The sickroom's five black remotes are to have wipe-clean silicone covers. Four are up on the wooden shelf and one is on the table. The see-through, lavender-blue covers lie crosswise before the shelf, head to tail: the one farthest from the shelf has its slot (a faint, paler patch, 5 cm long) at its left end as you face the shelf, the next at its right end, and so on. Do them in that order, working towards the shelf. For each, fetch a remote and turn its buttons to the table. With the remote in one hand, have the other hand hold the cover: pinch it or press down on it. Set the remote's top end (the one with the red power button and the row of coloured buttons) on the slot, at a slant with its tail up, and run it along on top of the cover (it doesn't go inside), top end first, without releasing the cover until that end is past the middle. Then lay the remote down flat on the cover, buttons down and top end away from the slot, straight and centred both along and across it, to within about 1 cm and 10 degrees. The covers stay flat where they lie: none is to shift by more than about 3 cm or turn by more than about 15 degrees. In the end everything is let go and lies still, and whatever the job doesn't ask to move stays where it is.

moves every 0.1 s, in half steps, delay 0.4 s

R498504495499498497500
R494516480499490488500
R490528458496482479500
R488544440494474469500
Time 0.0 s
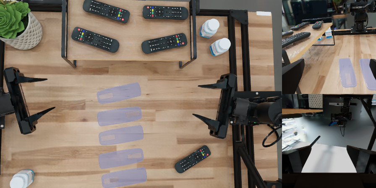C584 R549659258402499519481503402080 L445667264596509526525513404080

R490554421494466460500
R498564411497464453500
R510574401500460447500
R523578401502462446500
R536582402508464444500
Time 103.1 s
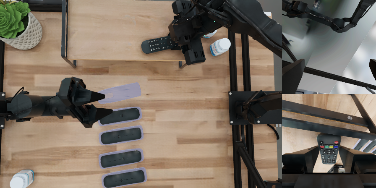C584 R534674304455588488523499403043 L488653255597477504477413544079

R504464500
R502480501
R502494501
hold
hold
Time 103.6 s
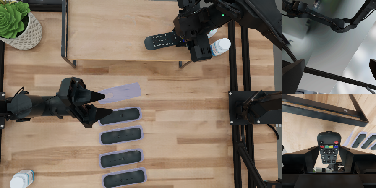C584 R536664304455589488523499403043 L488653255597477504477413544079

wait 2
R496500498
R490502498506496501490
R481506494514492504490
R472510489520488505490
R465510486525484507490
R456510480528482511490
R450508475534480513490
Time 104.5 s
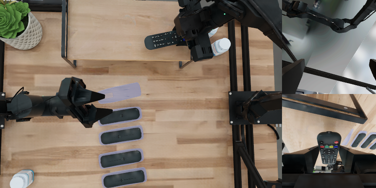C584 R535663304455588490524501403043 L488653255597477504477413544079

R446504469536480516490
R444498464537482519490
R444494455537482521490
R446490449535482525490
R451484443533482528490
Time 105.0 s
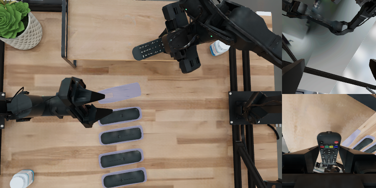C584 R523666298446584505538530413043 L488653255597477504477413544079

R457480439533484530490
R463476435531486529490
R472472435526486529490
R480472436522488530490
R490472440517490530490
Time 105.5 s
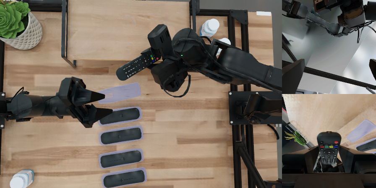C584 R511664286429569517541560431043 L488653255597477504477413544079

R494472445514492528490
R500476452512494523490
R504480462509496519490
R503488473505496513490
R502492486503498508490
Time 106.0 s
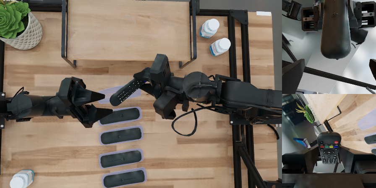C584 R506656268411542520528582451043 L488653255597477504477413544079

R501496494
hold
hold
hold
hold
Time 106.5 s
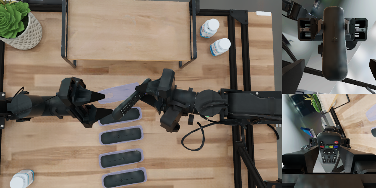C584 R506653262407532519521587455043 L488653255597477504477413544079

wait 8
L511498500
L521494498502500501500
L525494498
L526494501504502502500
L527494499
L526494501
L525494498499500502485
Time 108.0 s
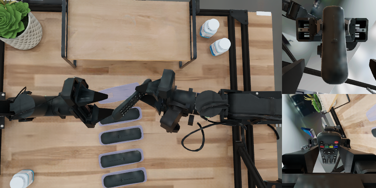C584 R506653262407532519520587455043 L490652255597477504478413543079

L526494501499500502485
L526494501502500501491
L526494501
L515496500500500500460
L504502500500500500460
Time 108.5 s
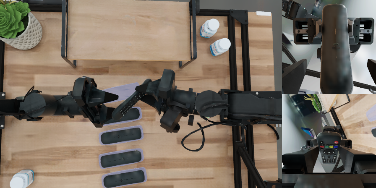C584 R506653262407532519520587455043 L498651254598478503479412543066

L500500500500500500460
L500500500500500500460
L500500500500500500460
L500500500500500500460
R500500500500500500520
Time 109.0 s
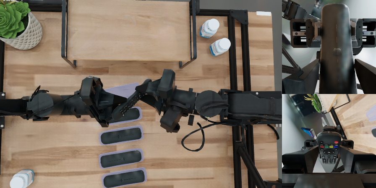C584 R506653262407532519520587455043 L501650255598478503479412542042

R500502500500500500520
R500502500500500500518
hold
hold
hold
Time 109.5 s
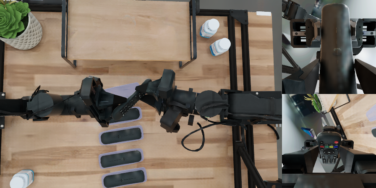C584 R506653262407531519520587455051 L501650255598478503479412542042

hold
R507498499 L492506499505502502490
R516496498498500499500 L485512500510504507490
R519500497496502498500 L479516502516506509490
R519504497494504499500 L478516499517508510490
R516506498493506501500 L477518498519508511490
R515510500491506500500 L478518501518508513490
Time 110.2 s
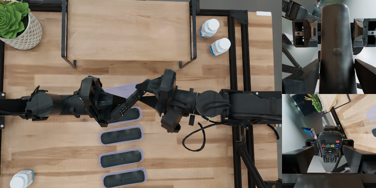C584 R508653262407531519520587455061 L499651255598480501482410540042

R513512499489506500500 L478520499520510514490
R511514500489506500500 L480522500522510514490
R510516502489508500500 L480522500524510515490
R508518501487508499500 L479520502525512513490
R507522503487510501500 L480522500524512515490
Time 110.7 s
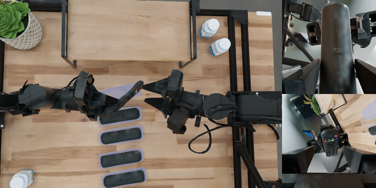C584 R512654261408533521518584448061 L493656255599491491494404527042

R505522502485510500500 L480522500524512515490
R505524504485512500500 L480522500526512516490
R503524503485512500500 L481520503528512517490
R502528505483512499500 L482520501528512515490
R502528505483512499500 L482522501528512517490
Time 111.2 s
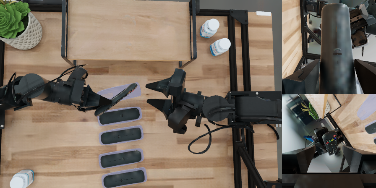C584 R513658262409535524514578440061 L489661255598505481507401510042

R500530504482512501500 L481522503526512516490
R499530506482512501500 L483522503526512516490
R499530506483512499460 L484522502526512516490
R498528505483512499460 L486520502526512516490
R498528505484512502461 L484520502526512516490
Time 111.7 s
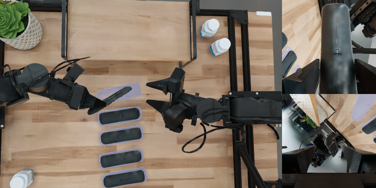C584 R514665263413539528507568427061 L483667256592526472522404483042

R498530505484512502481 L485520504526512516490
R498530505483512499493 L486520502526512516490
R498530505483510499500 L486520502524512515490
R498526505485510500500 L487518505523510513490
R498530505485510500500 L487520505523510513490
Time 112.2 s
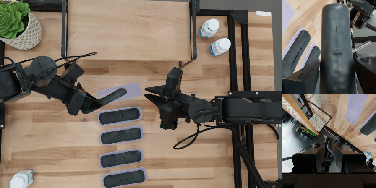C584 R513672265415543531498557418011 L478672256584545469532414460042

R496528505482512501500 L488520503524510515490
R496528505483512499500 L488518503524510515490
R496528505485510500500 L488520503522510514490
R496528505485510500500 L488520503522510514490
R496530505485510500500 L489518504520510514490
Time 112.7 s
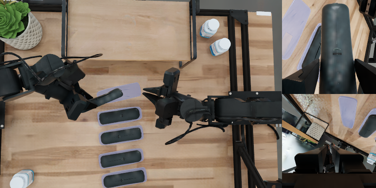C584 R513679266418548532492546412010 L475676257575559471536427443042

R496530505485512500500 L488520503520510514490
R495528506484510502500 L488518503521510512490
R495528506484510502500 L490518502523510513490
R495526506487510501500 L489520504522510514490
R495528502486510498500 L488520503520510514490
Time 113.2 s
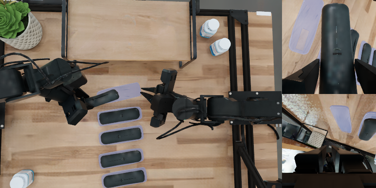C584 R512686267422553533483534407010 L472681258564573477538444427042

R494528504485510500500 L488518503518510513490
R493530506485510500500 L489516504521510512490
R494528504487510501500 L490516502518510513490
R495526502487508501500 L490516502518508513490
R497516503491506500500 L494512504512504508490
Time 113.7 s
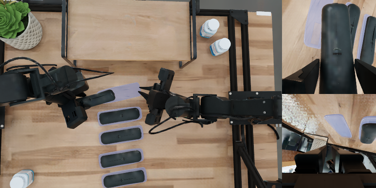C584 R510694269425557533474520406010 L468686259553584486535464414042

R497514503493504501500 L495510502511504505490
R497518503493506501500 L495512502512506508490
R497518503491506500500 L493512501512506508490
R497518503492506499500 L493510501510506507490
R497516501494504499500 L495510502510504507490
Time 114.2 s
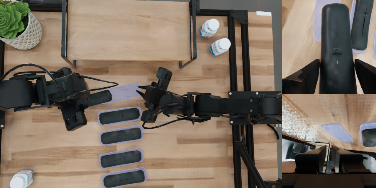C584 R509699270427560533468512406010 L466689259545589494532478408042

R499516502494504499500 L495512502510506507490
R499514502494504499500 L497508503509504504490
R497506501 L497504501
R497506501 L497504501503502503490
R499508502497502501500 L497506503505502504490
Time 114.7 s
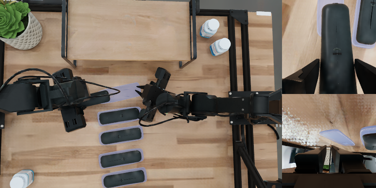C584 R509703270429562532463507407010 L464692259539592500528488405042

R500512500496502500500 L497508501505502502490
R499510502 L498506499505502502490
R499510502496502500500 L496508500505502504490
R499510502 L497506501505504504490
R498510499496504500500 L497506501505504502490
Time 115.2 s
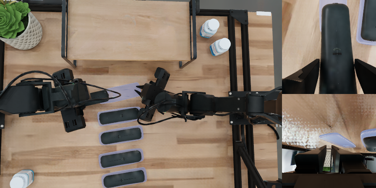C584 R509705271429563532462504408010 L464693260537593503526493404042

R497510501 L497506501505502502490
R497510501 L496508500505502504490
R500510500496502500500 L496508500505502504490
R500508500 L497506501505504502490
R500508500 L499504502
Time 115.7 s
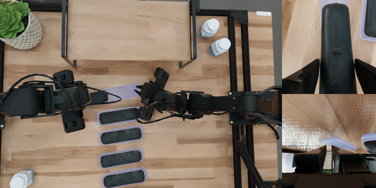C584 R508708271430564531460501408010 L463695260534594506524498403042

R500506500
R502506501
R500504500
R502504501
R502504501
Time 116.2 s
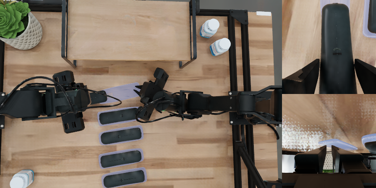C584 R508709271429564531458498409010 L462696260532594509522502402042

R502506501
R502506501
R502504501
R502504501 L500506500501500503490
R502504501 L500512500
L502516501
L504516500499502502490
R502504501 L506512501
R502504501 L510508502501500503490
R500506500 L516506503
R502504501 L523502504498500504490
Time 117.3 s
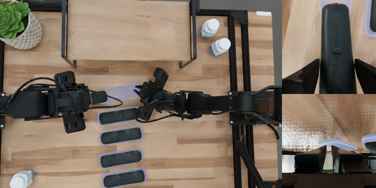C584 R508709271429564531458498409010 L462699260531595509521503402042

L524500504
R502504501 L525500507498500504490
R502504501 L527498508498500504490
R503506499 L525500507
R502504501 L526500505500500504490
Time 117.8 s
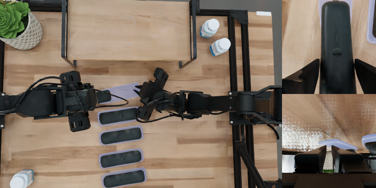C584 R508709271429563531458498409010 L467700261528595509521503402042

R502504501 L528498506
R500504500 L528496506500500504490
R502506501 L526500505
R503506499 L526500505498500504490
R503506499 L530498507498500504490
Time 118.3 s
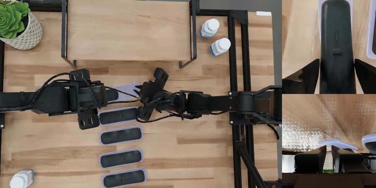C584 R508709271429564531458498409010 L473700262526596508521503402042

R504506500 L527498508
R502504501 L525500507
R508496497 L527504508502500490490
R513486495 L528508506504500482490
R517482492 L526514505503500475490
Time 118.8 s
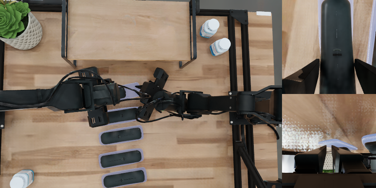C584 R508709271429564531458498409010 L479700264522597508521503402042

R514478493 L524514506503500473490
R516478494 L519516506504500471490
R516476494 L517516506504502471490
R516478494 L514512504504502477490
R514478493 L511510500501500483490
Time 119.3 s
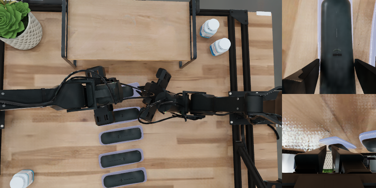C584 R510706270430564531459499409010 L486703266534594509521502402042

R509486495 L504510500500500489490
R503496497 L503510499501500492490
L500506500500500496517
L500502500499500497517
L500500500500500500515
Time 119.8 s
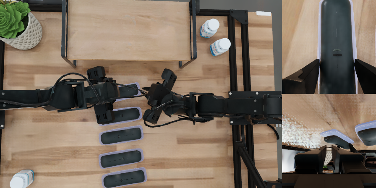C584 R514701269430564531459499409010 L489707267551585512521501402042

hold
hold
hold
hold
R502486496 L502480496
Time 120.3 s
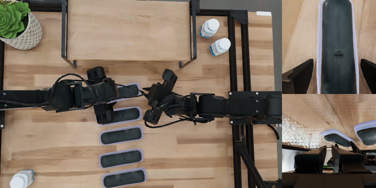C584 R514700268430564531459499409010 L489708267554584512521500402058

R503474493 L500462496
R513446482 L492436483
R522424470 L485418476
R537412462 L471414467
R547410460498502499500 L459420464
R555410457498502499540 L446424460498500499522
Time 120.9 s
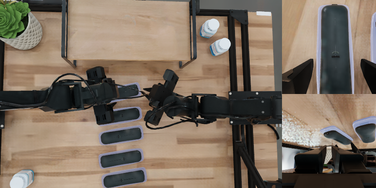C584 R515695267430564531459499409010 L489701266554584512521500402058

R557414456500502500540 L435426460498500499522
R551428464501500498540 L437438465499500502513
R544442471501500498536 L442448472
R531460481500500500524 L459462479
R520472485500500500510 L472472485
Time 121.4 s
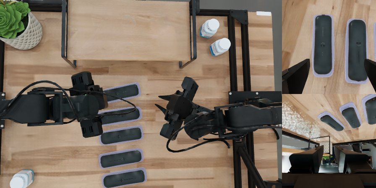C584 R526672256430565531458498409043 L479680256555583511520500402078

R509486495 L485486493
R503494499 L496496498
hold
hold
hold
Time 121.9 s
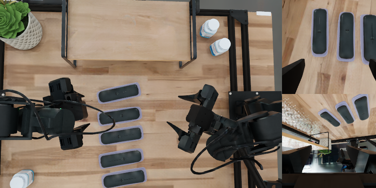C584 R533663251431565531458499409078 L470671252554584511520500402079

hold
hold
hold
hold
hold
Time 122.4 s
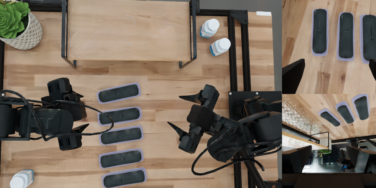C584 R533663251431565531458499409078 L469671252554584511520500402079

hold
hold
hold
hold
hold
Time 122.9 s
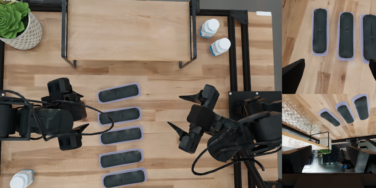C584 R533663251431565531458499409078 L469671252554584512520500402079

hold
hold
hold
hold
hold
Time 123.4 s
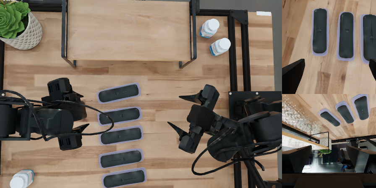C584 R533663251431565531458499409078 L469671252554584512520500402079

done
